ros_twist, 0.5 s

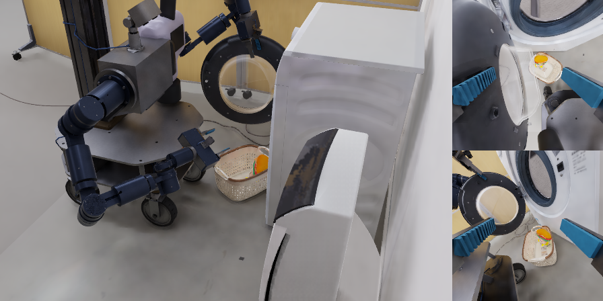R 382 -76 452, 34 93 -15, 77 -37 -53, 92. L 391 366 661, 30 0 -95, -3 -100 -1, 91. Camera 917 -1474 1426, -28 78 -56, 94 34 0

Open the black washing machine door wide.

right_twist: {linear: {x: 0.000, y: 0.000, z: 0.000}, angular: {x: 0.00, y: 0.00, z: 0.00}}
right_gripper: {position: 0.091}
left_twist: {linear: {x: -0.018, y: 0.045, z: -0.001}, angular: {x: 0.00, y: 0.04, z: -0.14}}
left_gripper: {position: 0.091}
